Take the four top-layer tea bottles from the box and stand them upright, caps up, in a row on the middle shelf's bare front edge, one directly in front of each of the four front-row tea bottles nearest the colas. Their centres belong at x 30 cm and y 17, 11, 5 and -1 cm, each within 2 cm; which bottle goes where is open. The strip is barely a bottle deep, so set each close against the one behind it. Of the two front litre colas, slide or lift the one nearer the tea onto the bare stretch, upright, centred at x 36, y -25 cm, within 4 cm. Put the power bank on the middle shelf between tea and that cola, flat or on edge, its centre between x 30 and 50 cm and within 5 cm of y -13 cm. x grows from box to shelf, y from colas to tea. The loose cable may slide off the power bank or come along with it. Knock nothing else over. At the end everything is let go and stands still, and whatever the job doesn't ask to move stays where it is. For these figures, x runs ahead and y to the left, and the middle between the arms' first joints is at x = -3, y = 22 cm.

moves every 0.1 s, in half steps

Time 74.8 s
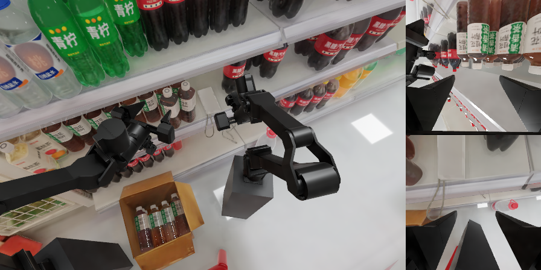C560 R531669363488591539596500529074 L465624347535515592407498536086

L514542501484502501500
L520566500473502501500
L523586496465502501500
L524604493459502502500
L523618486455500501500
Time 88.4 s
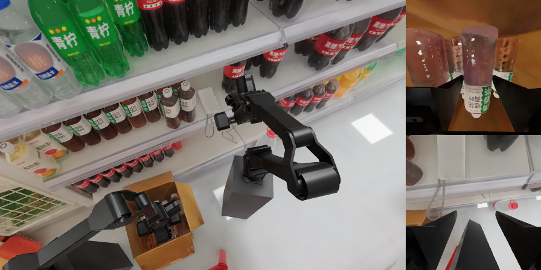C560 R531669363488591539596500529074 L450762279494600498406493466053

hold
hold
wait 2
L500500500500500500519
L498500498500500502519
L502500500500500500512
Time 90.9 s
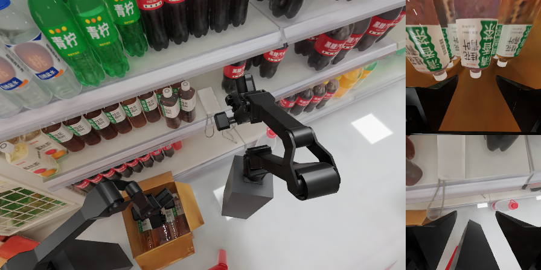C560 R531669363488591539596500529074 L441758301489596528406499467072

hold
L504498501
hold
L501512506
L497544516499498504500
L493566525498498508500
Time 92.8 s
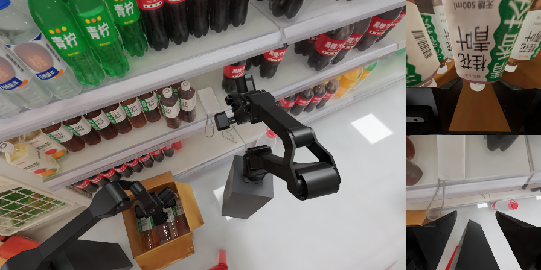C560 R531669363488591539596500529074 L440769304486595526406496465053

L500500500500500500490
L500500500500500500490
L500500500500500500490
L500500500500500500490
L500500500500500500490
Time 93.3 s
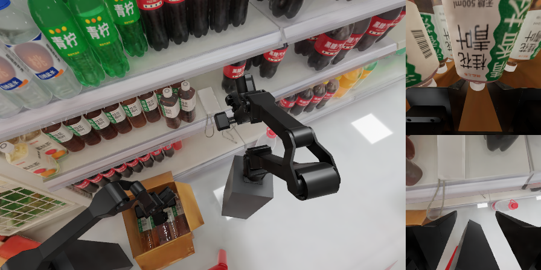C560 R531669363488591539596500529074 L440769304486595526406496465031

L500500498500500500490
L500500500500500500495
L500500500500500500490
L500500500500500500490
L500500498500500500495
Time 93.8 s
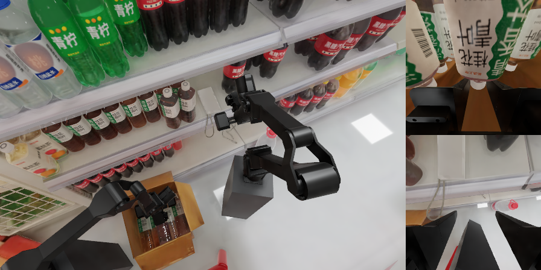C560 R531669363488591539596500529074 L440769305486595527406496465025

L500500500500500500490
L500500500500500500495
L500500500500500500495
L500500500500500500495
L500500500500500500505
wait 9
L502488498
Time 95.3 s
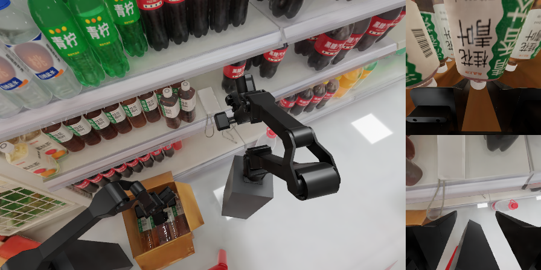C560 R531669363488591539596500529074 L440769304486595527406496465025

L505458497501500496500
L505420495500502490500
L502396488501502486500
L500392480501502484500
L495408476500502488500
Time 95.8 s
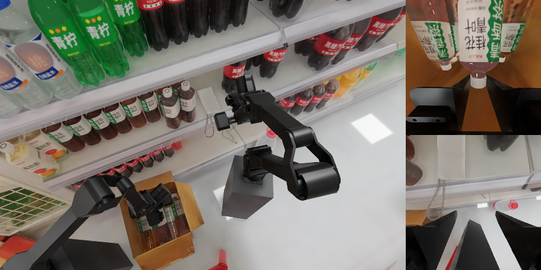C560 R531669363488591539596500529074 L440749301495596527406505466025

L493438482502502492500
L497472495
L500492502
L503496505
L503496505
L503498505
L502498502
hold
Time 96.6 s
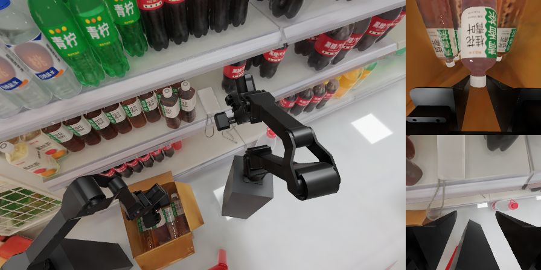C560 R531669363488591539596500529074 L440743300498596527406507466025

hold
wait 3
L504492501500502500500
L516470501500510500500
L531438500502520502500
L542410496503530505500
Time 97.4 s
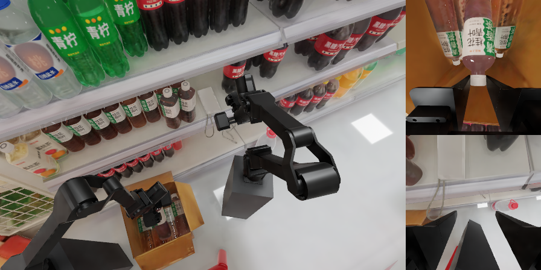C560 R531669363488591539596500529074 L444735300499596528403507475025

L545390489503536505500
L543376480505540503500
L536368471505542503500
L526370462505544505500
L517378456505542505500
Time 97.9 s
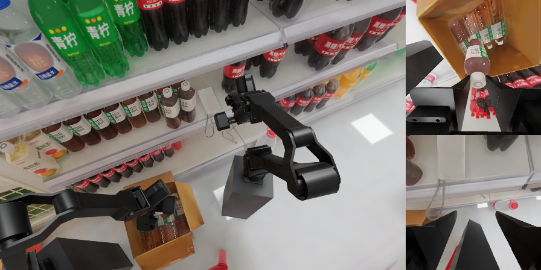C560 R531669363488591539596500529074 L453704294507595530401504511025

L507394455505538503500
L500412461505532503500
L496434469505524503500
L498460481504514501500
L498484491502506500500
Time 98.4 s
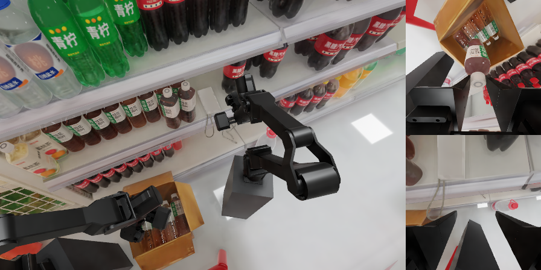C560 R531669363488591539596500529074 L454687286512594532405501533025

L500496498
hold
L502498502
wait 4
L505494507503500496500
L516482524508502491500
L525466548520506484500
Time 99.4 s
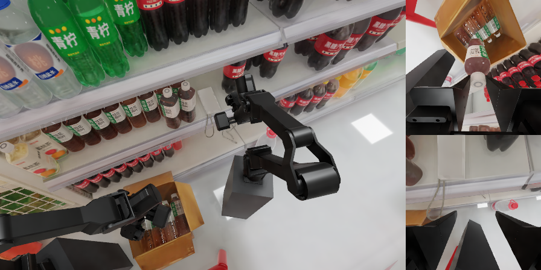C560 R531669363488591539596500529074 L455685289516592535406503534025

L532444574531506478500
L533422592540506473500
L528400604548504473500
L517382609555502472500
L503366609560498475500
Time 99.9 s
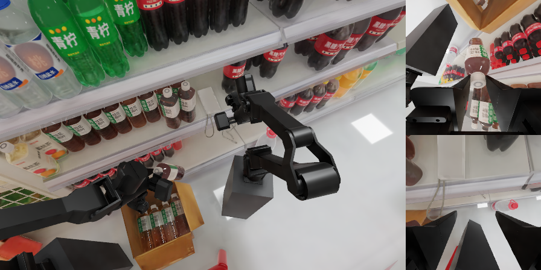C560 R531669363488591539596500529074 L462663313536567565409510541025

L485352603564494478500
L469348592563490482500
L459354573558488485500
L454366556553488488500
L453386542544486493500
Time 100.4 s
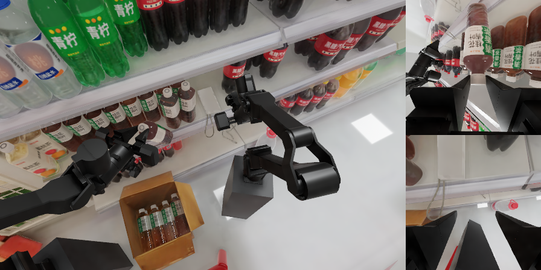C560 R531669363488591539596500529074 L455628333536522590407502537025

L460412527534488495500
L475446513519492496500
L489478504509498498500
L500492500
hold
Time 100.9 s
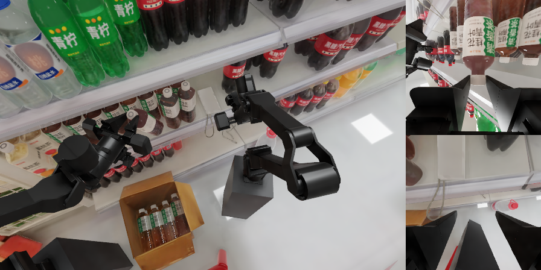C560 R531669363488591539596500529074 L450619336532510594405499533025

hold
hold
hold
hold
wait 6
L504500513498498502500
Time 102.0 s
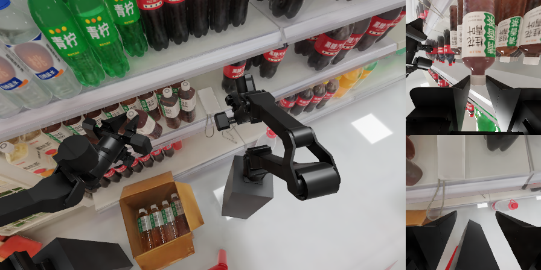C560 R531669363488591539596500529074 L451619337533510594406499533025

L514508542491496504500
L524514574486492507500
L527522591484492507500
L522526586484492507500
L513520560489494504500
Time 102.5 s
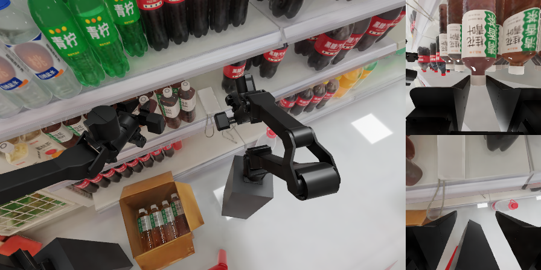C560 R531669363488591539596500529074 L455624354526522594404497527025

L505510524
L501504504
hold
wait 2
L500506500
L500520500500500502500
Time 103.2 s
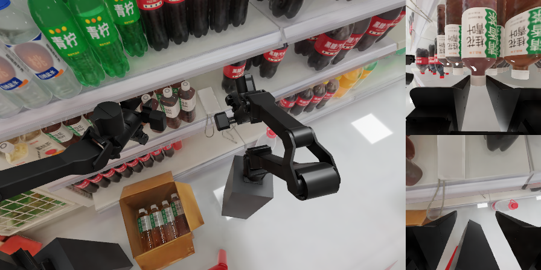C560 R531669363488591539596500529074 L456625356525524594404497527025

L498526500
L500518498
L500508500
L500508500
L500506498
L498508500
L500506498
L500506500
L500506500
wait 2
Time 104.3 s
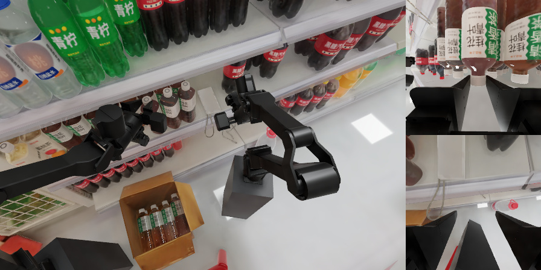C560 R531669363488591539596500529074 L456627356525523594404497527025

L500502500498500500540
L498502500498500500540
L500500500500500500540
L500500500500500500528
L500500500500500500513
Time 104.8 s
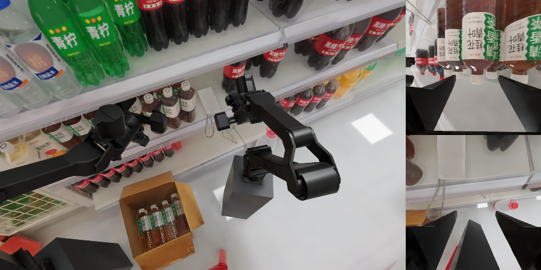C560 R531669363488591539596500529074 L456627356525524594404497527084

hold
hold
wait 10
L500498490
L493492466504504499500
L484488438509508498500
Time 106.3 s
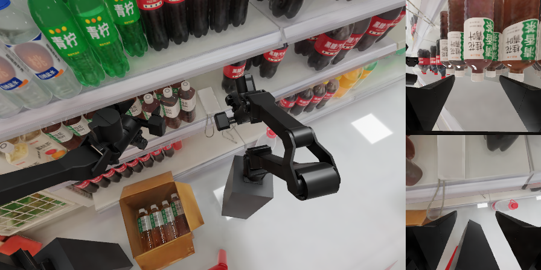C560 R531669363488591539596500529074 L455627351527522594404497528086

L481488423511510496500
L480490425511508496500
L484496450507506497500
L492498478
L496496497
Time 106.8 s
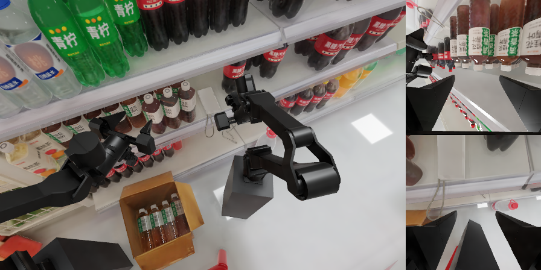C560 R531669363488591539596500529074 L452625339533516593406498533086

hold
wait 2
L502510500498500498500
L511540498489504496500
L518582493475508493500
L521622488461510490500
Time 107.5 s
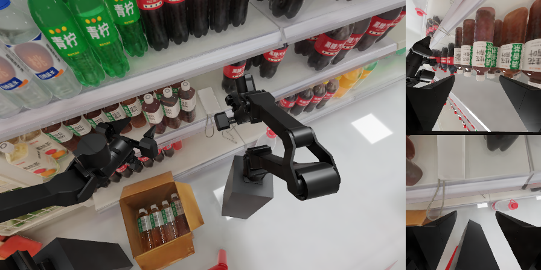C560 R531669363488591539596500529074 L454635338536525590407505536086

L521656476449510488500
L516678462440508486500
L507692444432504484500
L495694425426498483500
L484690407422492484500
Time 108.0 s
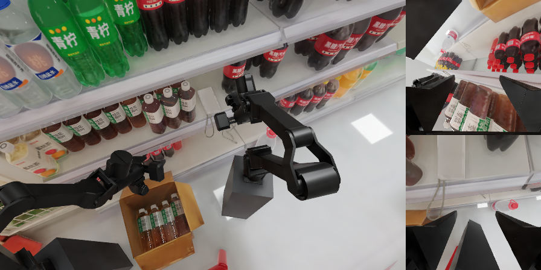C560 R531669363488591539596500529074 L455680324544564564410536526086

L472678394419486488500
L464658385420482490500
L460634384426478493500
L458608392435478497500
L462580407445478499500
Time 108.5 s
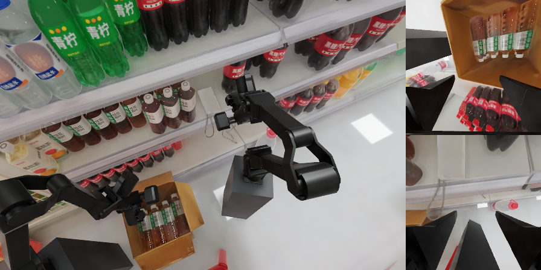C560 R531669363488591539596500529074 L445714296541589522412545483086

L470554427459482500500
L482530456475490501500
L491514482490496500500
L499504496
hold
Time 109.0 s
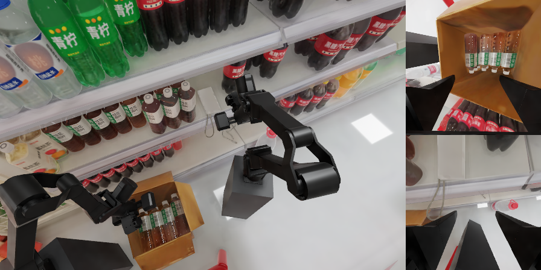C560 R531669363488591539596500529074 L442719288540591512414541470086

hold
hold
L504506503
L516524511
L532550523
L544576527500498500500
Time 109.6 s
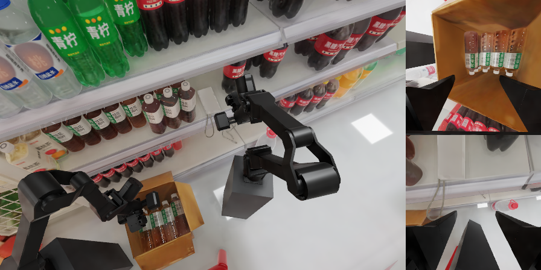C560 R531669363488591539596500529074 L446727291539591511414541470086

L546596524
L544608517
L535612509500498500500
L526604501
L517586495
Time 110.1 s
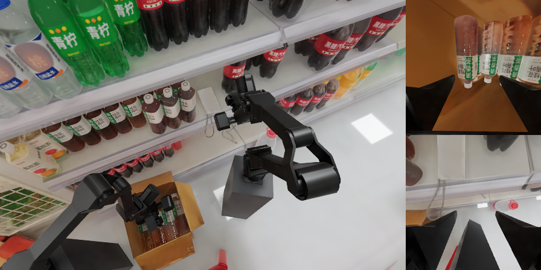C560 R531669363488591539596500529074 L454753293539591511414540469086

L509554494
L502522498
L500504502
hold
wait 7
L506512501
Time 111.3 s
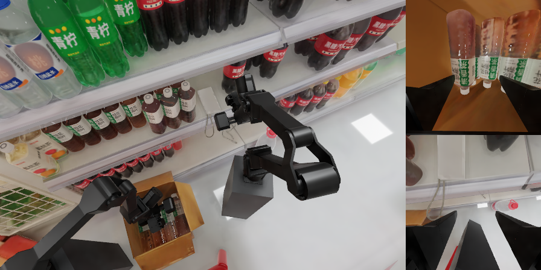C560 R531669363488591539596500529074 L455758292539591512414541469086

L512522502
L508516502
L507514504
L509520504
L496520499499498506500
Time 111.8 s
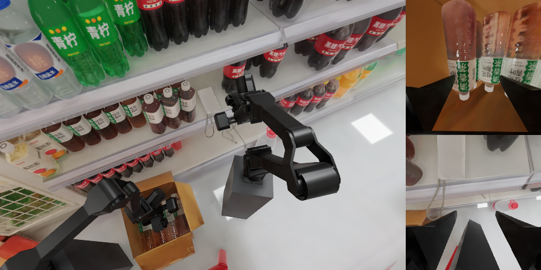C560 R531669363488591539596500529074 L457762293539592512414540469086

L485512495496498511500
L473506491495500517500
L471502490494500519500
L468502487492500519500
L465502489492498519500
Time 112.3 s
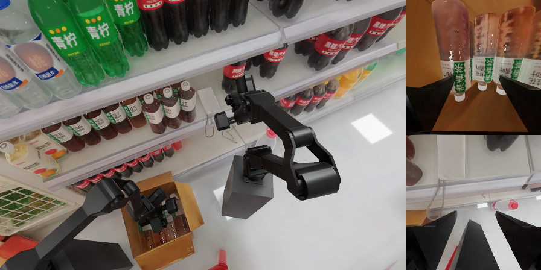C560 R531669363488591539596500529074 L453763292528596508410528467086

L464502489494500519500
L464500487494500519500
L475488491496500511500
L485478493497500505500
L503474496500500498500
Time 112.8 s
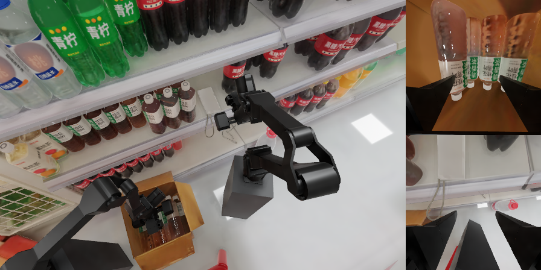C560 R531669363488591539596500529074 L446760289516599504407517466086

L513476496504500493500
L518486491506500491500
L522494494506500489500
L518498493504498491500
L517500495504498491500
